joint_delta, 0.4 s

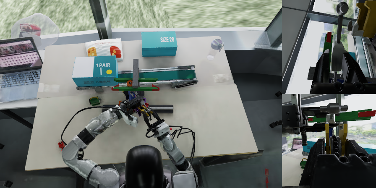R joints -18 -15 18 -46 21 23 -9, 292 -13 241, 82 49 30, 51 -86 -2, 28. L joints -79 73 -58 -13 -11 -12 -7, 334 5 280, 54 -84 1, -12 -9 -99, 15. Camera -30 8 1063, 45 0 -90, -3 -100 -2

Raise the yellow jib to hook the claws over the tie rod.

R498498501500505502499496 L501496495512505489499485
